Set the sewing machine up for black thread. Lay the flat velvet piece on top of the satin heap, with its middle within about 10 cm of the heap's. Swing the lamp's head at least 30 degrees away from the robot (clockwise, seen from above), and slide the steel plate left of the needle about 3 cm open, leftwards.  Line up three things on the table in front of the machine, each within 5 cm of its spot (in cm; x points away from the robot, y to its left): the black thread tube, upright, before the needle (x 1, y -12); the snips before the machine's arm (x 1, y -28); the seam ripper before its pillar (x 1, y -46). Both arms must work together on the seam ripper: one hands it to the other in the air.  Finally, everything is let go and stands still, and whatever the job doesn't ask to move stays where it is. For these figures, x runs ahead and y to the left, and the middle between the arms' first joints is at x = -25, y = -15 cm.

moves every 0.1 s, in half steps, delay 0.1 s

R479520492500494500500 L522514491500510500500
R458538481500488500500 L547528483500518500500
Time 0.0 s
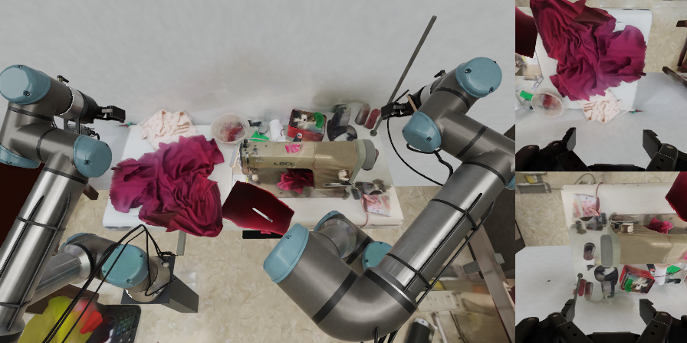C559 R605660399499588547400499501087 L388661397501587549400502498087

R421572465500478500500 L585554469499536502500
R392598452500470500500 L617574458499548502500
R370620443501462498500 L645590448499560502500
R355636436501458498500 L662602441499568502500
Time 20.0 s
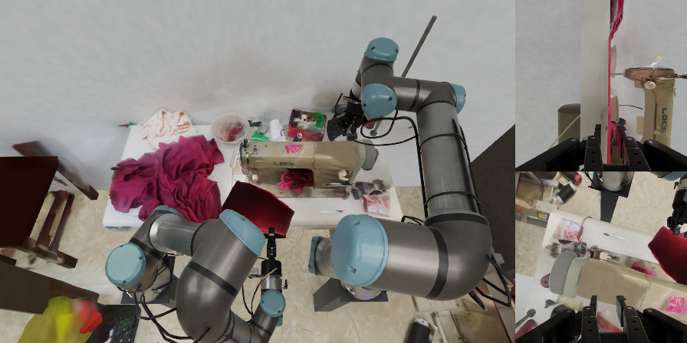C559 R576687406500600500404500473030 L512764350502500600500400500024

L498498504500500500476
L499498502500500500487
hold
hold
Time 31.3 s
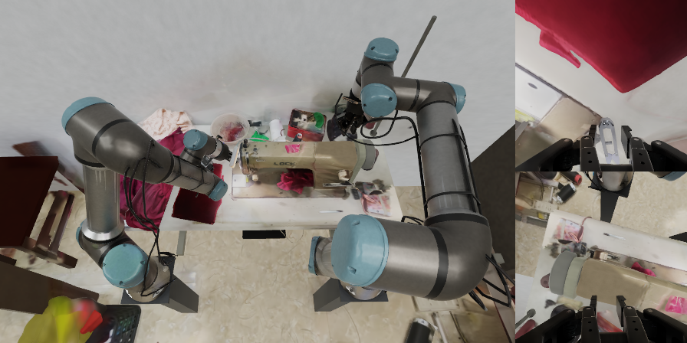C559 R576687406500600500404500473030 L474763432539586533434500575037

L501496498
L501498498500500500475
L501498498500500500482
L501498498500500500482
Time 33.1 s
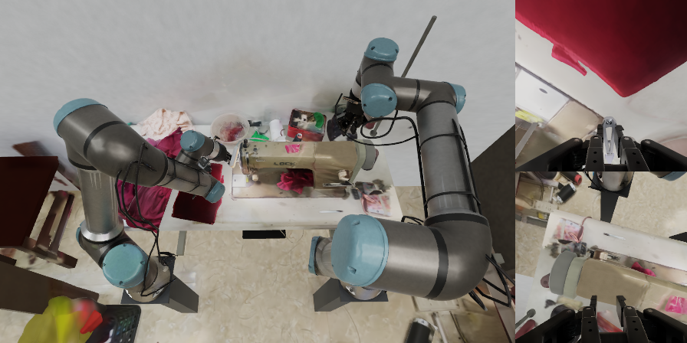C559 R576687406500600500404500473030 L471760427539586533435500576018

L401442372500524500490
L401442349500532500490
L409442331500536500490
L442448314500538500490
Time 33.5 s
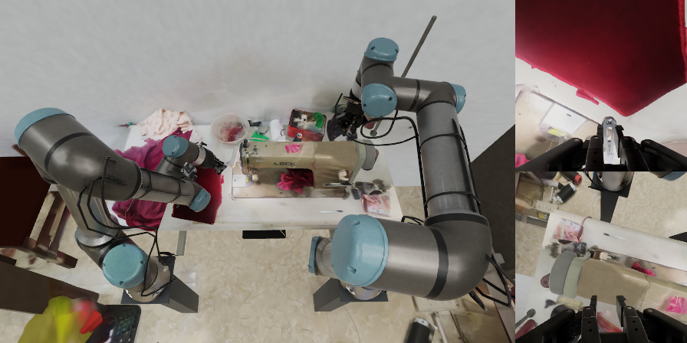C559 R576687406500600500404500473030 L460753411542586529443500582012

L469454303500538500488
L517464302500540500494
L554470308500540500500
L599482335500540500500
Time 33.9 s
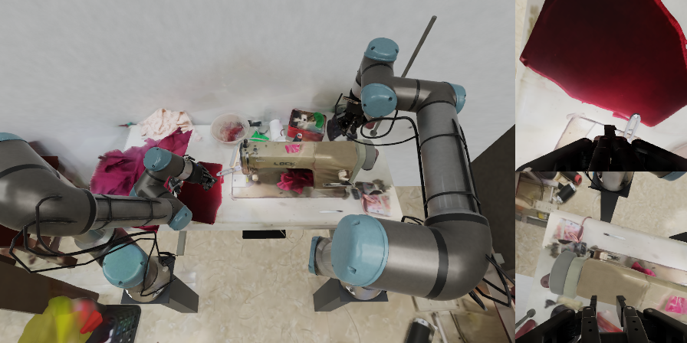C559 R576687406500600500404500473030 L457748391546586523455500589000

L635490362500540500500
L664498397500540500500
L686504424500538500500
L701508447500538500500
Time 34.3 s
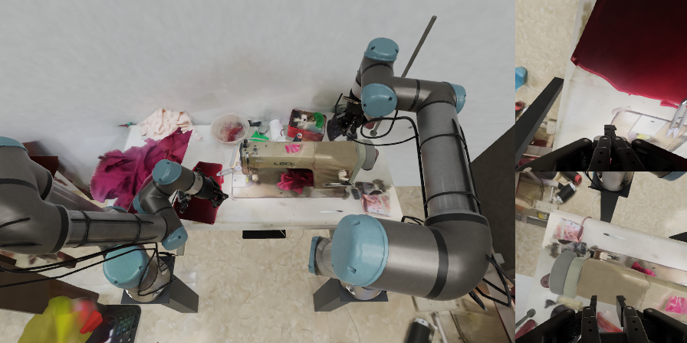C559 R576687406500600500404500473030 L474746372549586514472500596000

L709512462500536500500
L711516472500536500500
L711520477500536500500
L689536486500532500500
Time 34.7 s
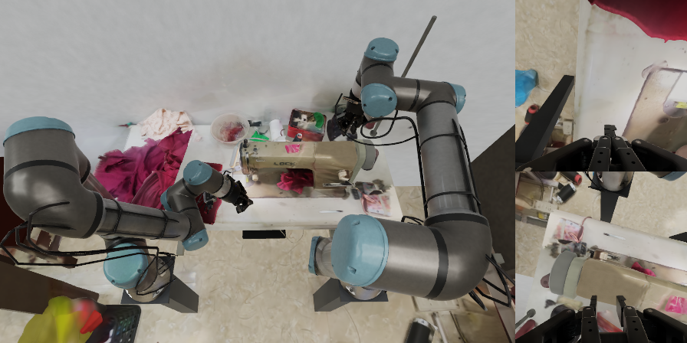C559 R576687406500600500404500473030 L496747368550586507485500599000

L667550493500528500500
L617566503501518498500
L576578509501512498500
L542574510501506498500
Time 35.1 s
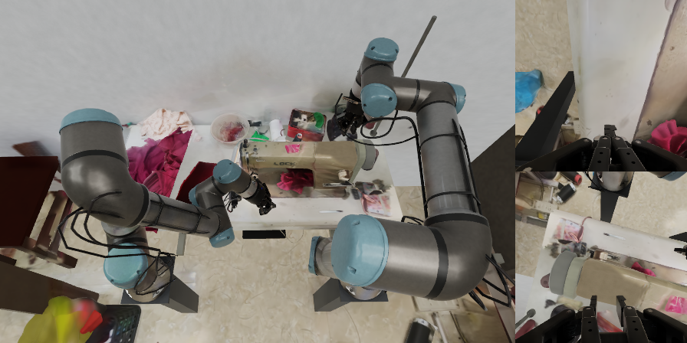C559 R576687406500600500404500473030 L516752367551586502497500600000

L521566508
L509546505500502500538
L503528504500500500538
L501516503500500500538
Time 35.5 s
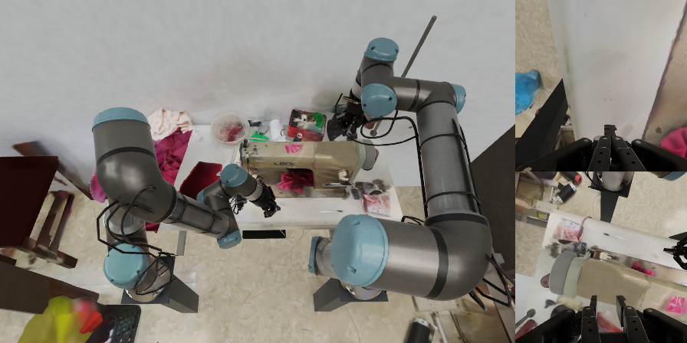C559 R576687406500600500404500473030 L519761368551586501499500600000

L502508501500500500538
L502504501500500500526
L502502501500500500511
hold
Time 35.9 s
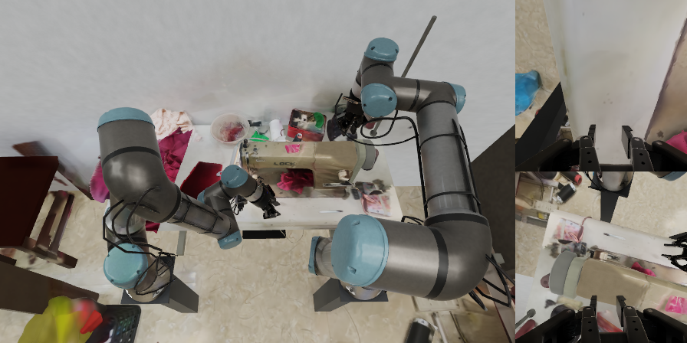C559 R576687406500600500404500473030 L520762368551586501499500600038

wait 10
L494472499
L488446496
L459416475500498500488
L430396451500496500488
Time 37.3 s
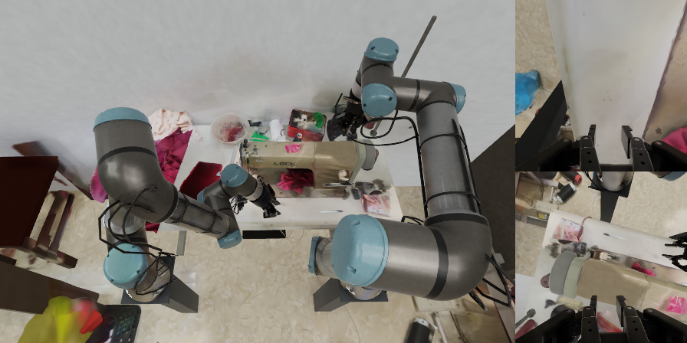C559 R576687406500600500404500473030 L519758368551586501499500600038

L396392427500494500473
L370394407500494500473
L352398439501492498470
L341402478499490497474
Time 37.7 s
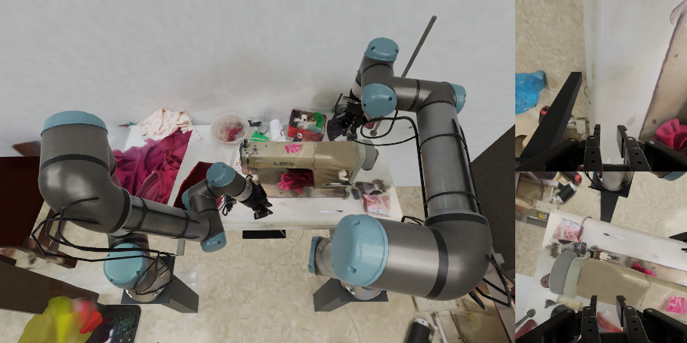C559 R576687406500600500404500473030 L506744359551586502496500600016

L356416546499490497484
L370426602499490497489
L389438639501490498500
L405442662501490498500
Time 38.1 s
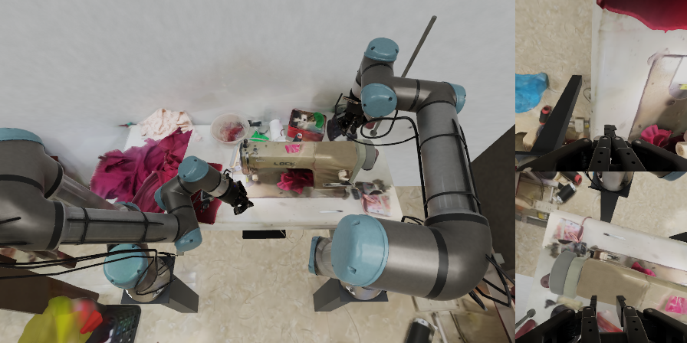C559 R576687406500600500404500473030 L491735364552585504493500600000

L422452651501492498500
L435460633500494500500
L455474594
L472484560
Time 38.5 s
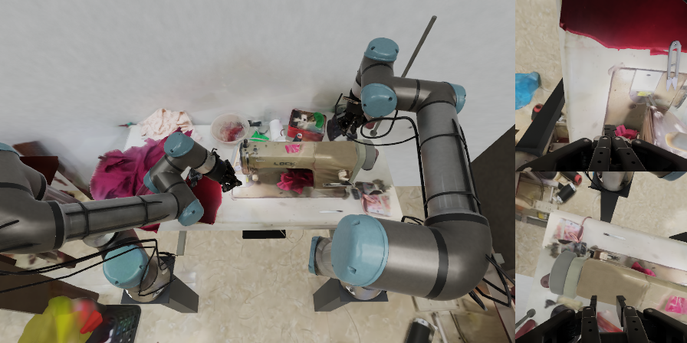C559 R576687406500600500404500473030 L481729383552585506489500599000

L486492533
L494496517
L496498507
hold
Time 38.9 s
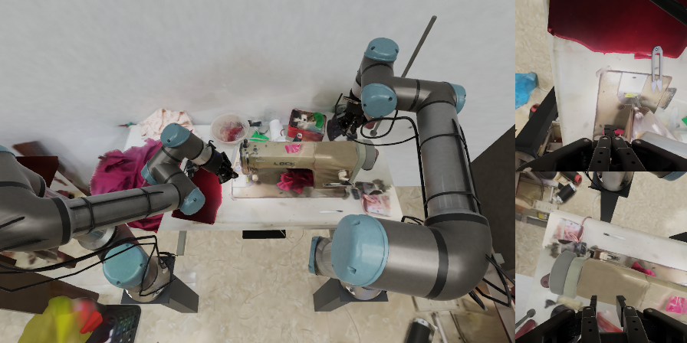C559 R576687406500600500404500473030 L479727387552585506489500599000

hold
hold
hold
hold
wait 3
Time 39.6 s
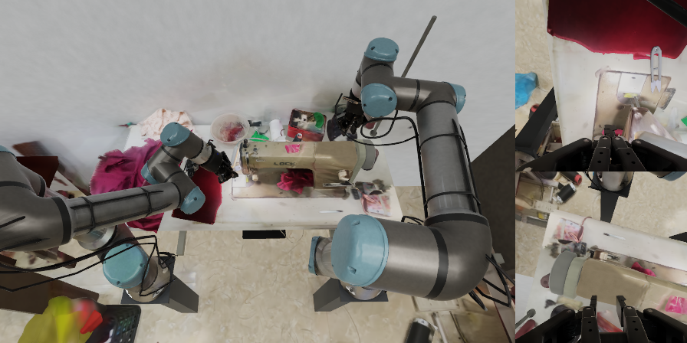C559 R576687406500600500404500473030 L479728387552585506489500599000

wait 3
L499500515
L497500528
L492500543
L487500552
L479500559501502498500
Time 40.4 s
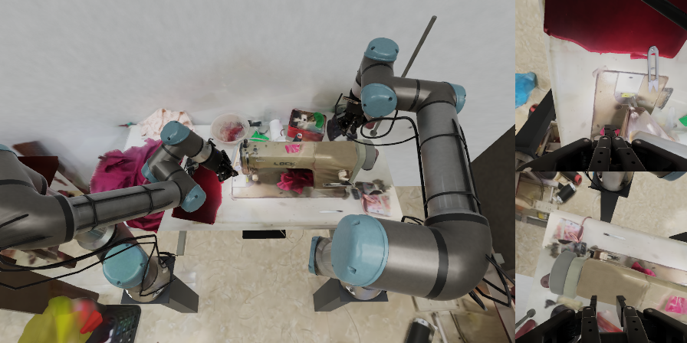C559 R576687406500600500404500473030 L478727390552585506489500599000

L475500563501504498500
L471500566
L472500569500506500500
L473500571500506500500
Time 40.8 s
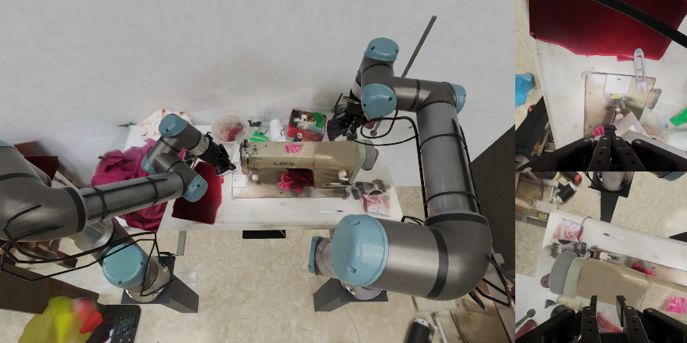C559 R576687406500600500404500473030 L476727397553585506490500599000

L475500572498506499500
L478502574498506499500
L480502575498506499500
L484502577500506500500
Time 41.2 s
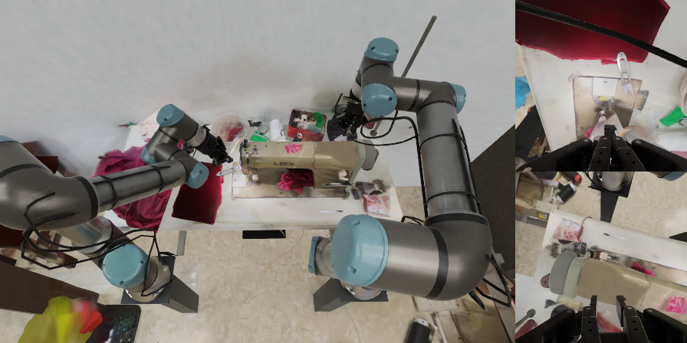C559 R576687406500600500404500473030 L472727406553585504493500600000

L488500577500506500500
L493500577500506500500
L497500577500506500500
L500500576500506500500
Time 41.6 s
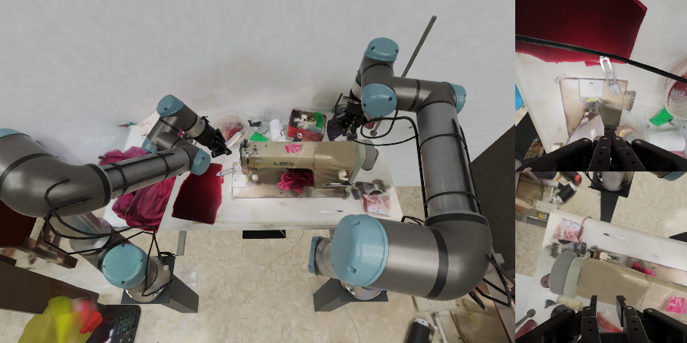C559 R576687406500600500404500473030 L471727414553585503495500600000

L502502575500506500500
L502502557
L501502538
L500502522
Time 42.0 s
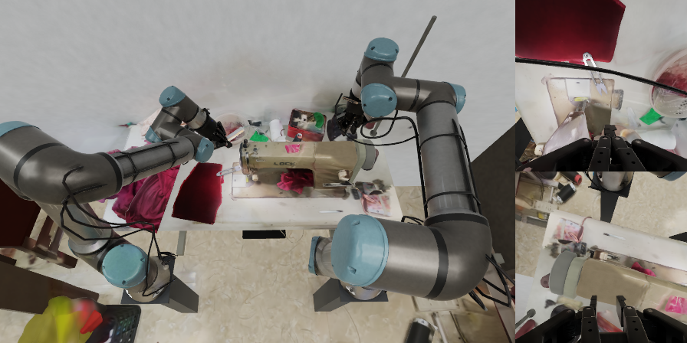C559 R576687406500600500404500473030 L471727423553585502497500600000

L498502513
L499500506
L500500504
hold
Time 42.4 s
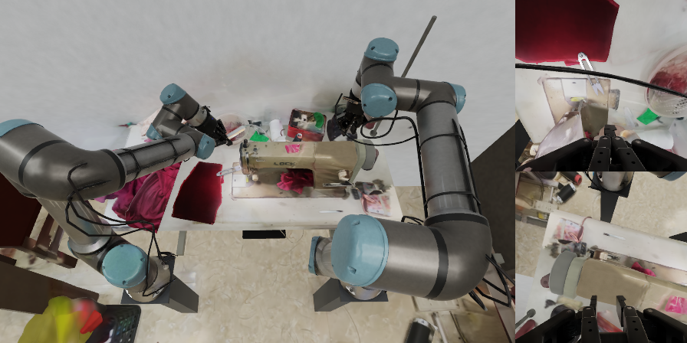C559 R576687406500600500404500473030 L471727425553585501498500600000

hold
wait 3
L494498472496492512500
L490496444495484522500
L480514416490472542514
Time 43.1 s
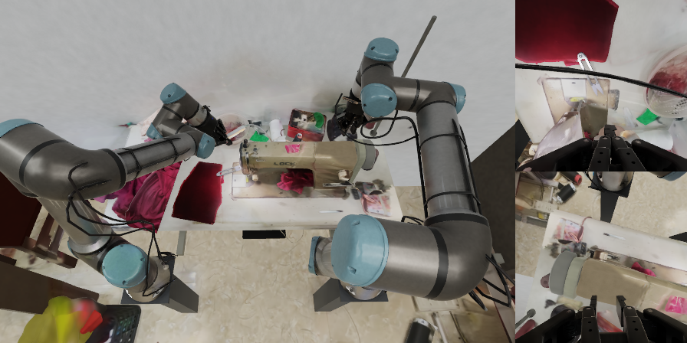C559 R576687406500600500404500473030 L471727424552585501497500600000

L471530398489462557509
L461564418487456565526
L455594443486454567526
L452616471488456563533
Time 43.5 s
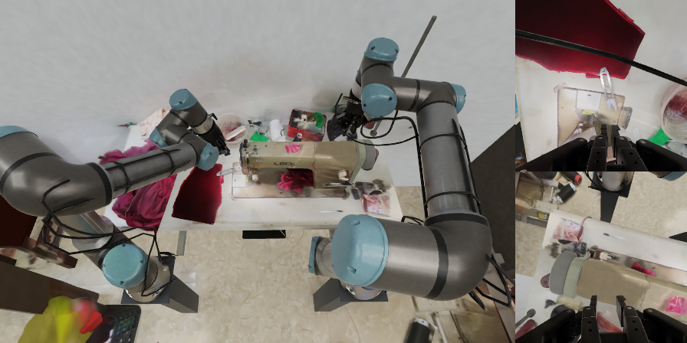C559 R576687406500600500404500473030 L468731414533594503483503598010

L451630491489458562531
L460628504492468547524
L471618512494478535518
L482586513496488521508
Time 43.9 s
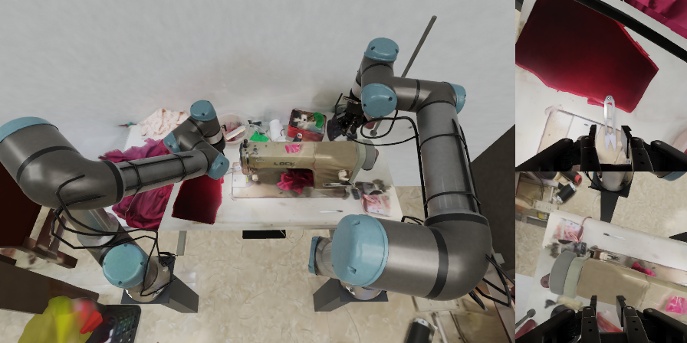C559 R576687406500600500404500473030 L462747412506600501464501593042

L491556509499494511500
L496532507500496504500
L498516504
L500508500
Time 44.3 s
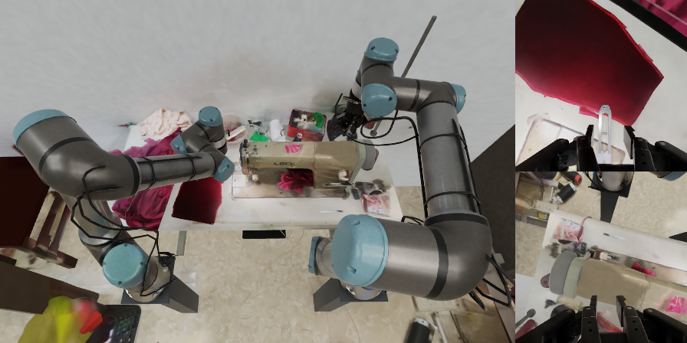C559 R576687406500600500404500473030 L461754413502600501462500592044

hold
hold
hold
hold
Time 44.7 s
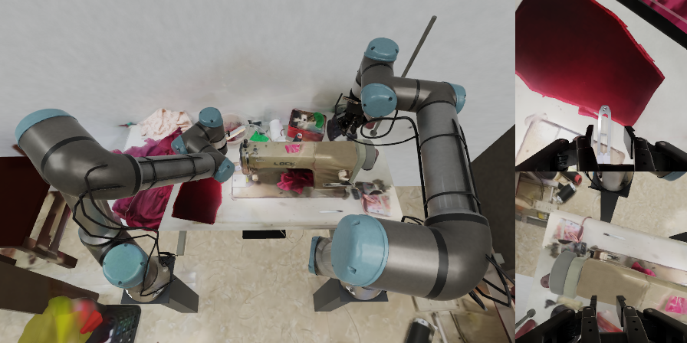C559 R576687406500600500404500473030 L461755413502600501461500592044

hold
L511512501500504500496
L520524501501506498500
L525536504501508498493
L528542503502508496490
L521542502501506498500
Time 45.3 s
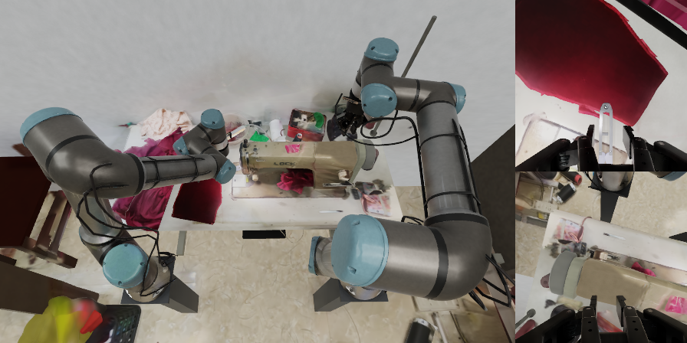C559 R576687406500600500404500473030 L463757414502600501463500593040

L513538500
L507532499
L504526500
L502522501
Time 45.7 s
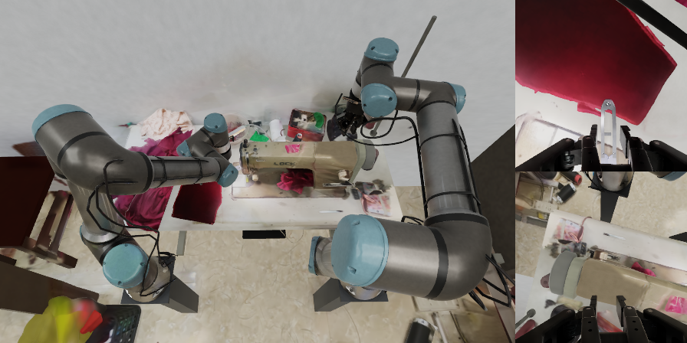C559 R576687406500600500404500473030 L465762414503600501464500593034

L500518500
L500514500
L500512500
L500510500
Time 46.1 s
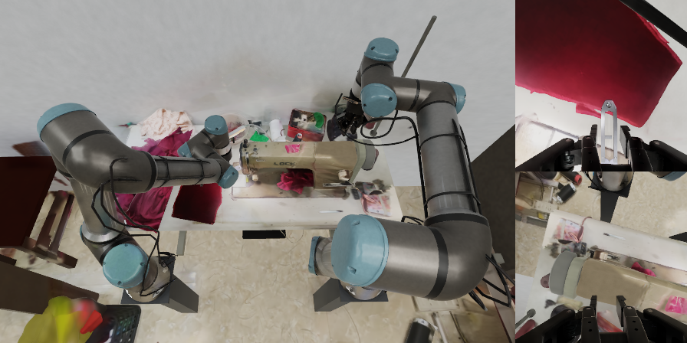C559 R576687406500600500404500473030 L465764414503600501465500593034

L500508500
L500506500
hold
hold
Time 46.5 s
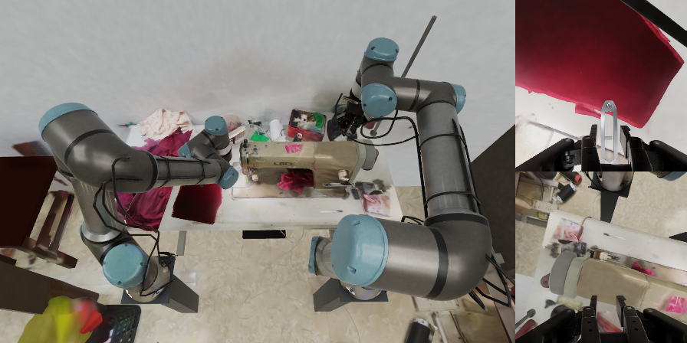C559 R576687406500600500404500473030 L465765414503600502465500594034

L498504499
L498504499
L500500500
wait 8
L500498500
L500494500
L500494500500500500466
L500494500501500498466
